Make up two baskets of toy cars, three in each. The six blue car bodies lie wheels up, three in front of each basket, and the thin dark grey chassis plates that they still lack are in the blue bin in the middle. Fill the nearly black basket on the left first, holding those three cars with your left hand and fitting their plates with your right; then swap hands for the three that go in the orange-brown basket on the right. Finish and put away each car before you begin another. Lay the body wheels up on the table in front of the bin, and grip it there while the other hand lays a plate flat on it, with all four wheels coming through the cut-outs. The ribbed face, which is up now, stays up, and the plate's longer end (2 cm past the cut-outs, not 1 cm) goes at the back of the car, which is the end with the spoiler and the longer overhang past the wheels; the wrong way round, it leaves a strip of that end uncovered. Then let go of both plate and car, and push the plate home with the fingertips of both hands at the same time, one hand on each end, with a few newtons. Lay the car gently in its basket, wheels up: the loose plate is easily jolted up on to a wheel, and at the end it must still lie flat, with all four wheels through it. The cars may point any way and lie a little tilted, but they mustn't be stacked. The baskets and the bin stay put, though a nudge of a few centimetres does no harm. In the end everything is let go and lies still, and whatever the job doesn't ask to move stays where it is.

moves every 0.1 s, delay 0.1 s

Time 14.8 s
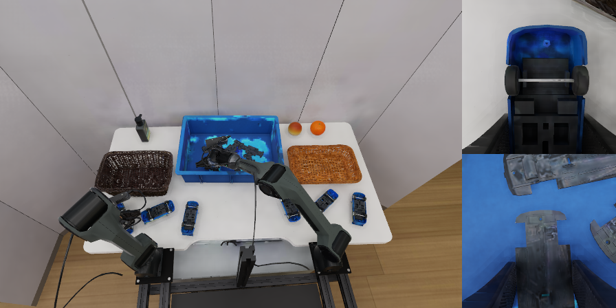C556 R480751404487590541596501529044 L392748335479591536588501548049

L503488495496498507490
L506485493495499506490
L520473491495509502490
L533462489494518499490
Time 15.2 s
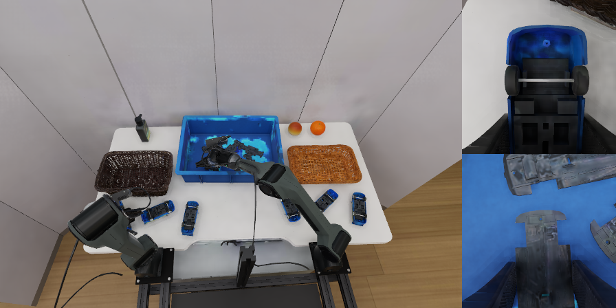C556 R480751404487590541596501529044 L392743335471590533587510548049

L543462490497527492490
L549466493501531487490
L558467498503535488490
L565466500504536490490
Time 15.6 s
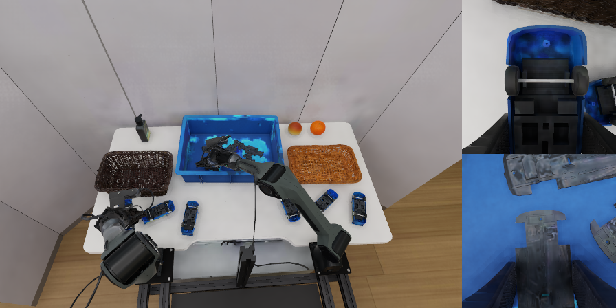C556 R480751404487590541596501529044 L404731333486592536597506522049

L570472500501534494490
L572478500500532496490
L568485500499528498490
L562491499498524499490
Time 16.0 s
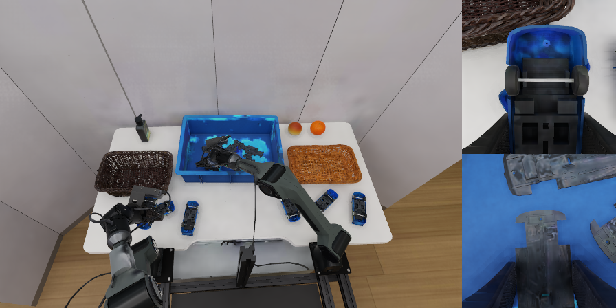C556 R480751404487590541596501529044 L427722335508591540598500480049

L566497501499527500490
L571501505500530500490
L578508506501535500490
L582514506501537500490
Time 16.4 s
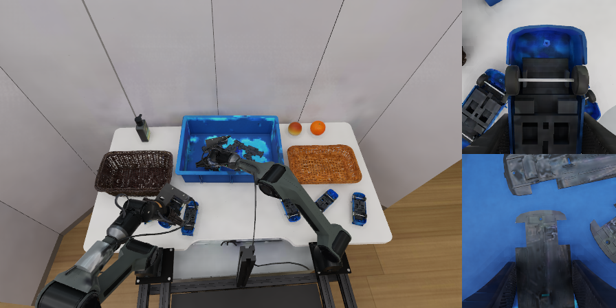C556 R480751404487590541596501529044 L450722335522592531584499446049

L582519506501539499490
L581523506501539498490
L576525505501537497490
L570525505502534496490
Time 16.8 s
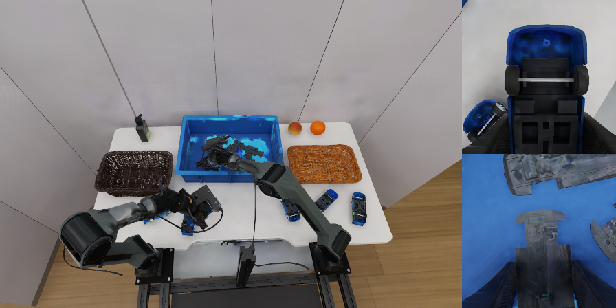C556 R480751404487590541596501529044 L476730338532593517552498414049

L558527504503528497490
L548529503503523498490
L532530501502515500490
L520529501501509501490
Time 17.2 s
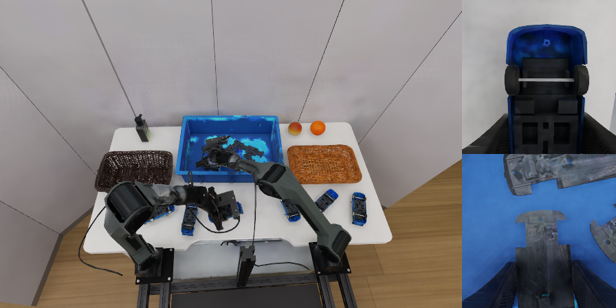C556 R480751404487590541596501529044 L495740340538592507522499402049

L509522500500504501490
L505515500
L503507500499500500504
L502502499
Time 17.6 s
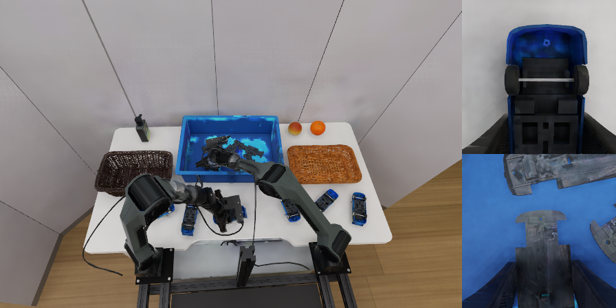C556 R480751404487590541596501529044 L498748340536593505516499401049

L502500499
L501499499
hold
L501499499
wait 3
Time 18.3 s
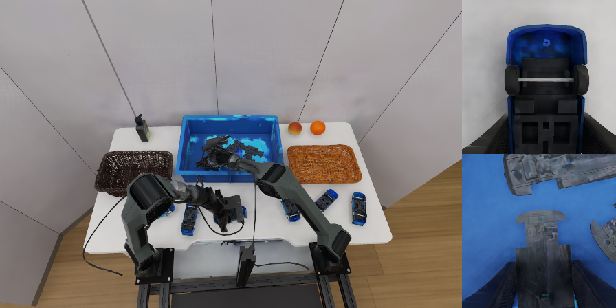C556 R480751404487590541596501529044 L498748340536593505517499401049

hold
L500500499500501500514
L500500499500501500509
L500500499
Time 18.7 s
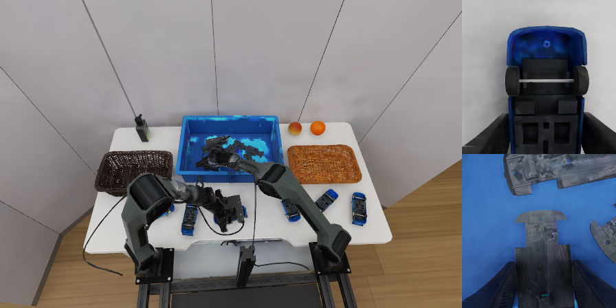C556 R480751404487590541596501529044 L498748340536593505517499401056

hold
hold
hold
L500500499500500500516
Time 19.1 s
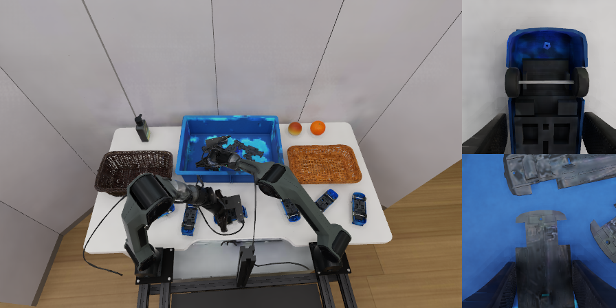C556 R480751404487590541596501529044 L499748340537593505517499401058

L500500499500500500516
L500500499500500500508
hold
hold
